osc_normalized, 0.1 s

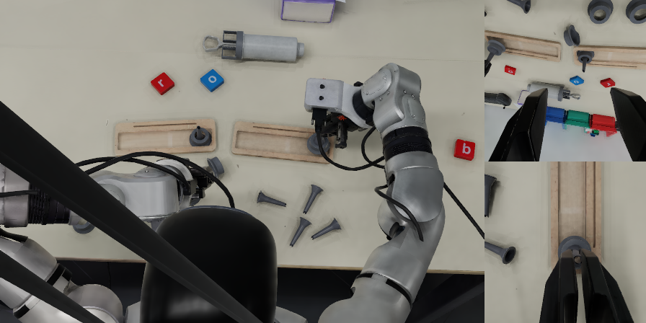R 377 -131 74, 1 49 -87, 100 -4 0, 6. L 242 67 172, 48 -11 -87, -3 99 -14, 50. Camera -77 -31 955, 40 3 -91, 7 -100 0

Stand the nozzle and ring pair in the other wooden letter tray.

[-0.001, 0.001, -0.037, -0.001, 0.005, 0.002, 1.00, 0.001, 0.001, 0.003, -0.001, -0.002, 0.003, -0.21]
